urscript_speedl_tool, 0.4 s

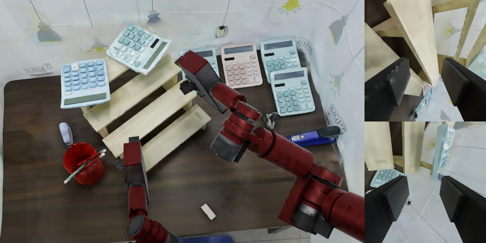R 11 929 501, -46 58 68, -50 -79 34, 43. L -131 1075 329, -12 53 84, -8 -85 52, 42. Camera 1222, 0 93 36, 100 0 0

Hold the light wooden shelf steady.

halt
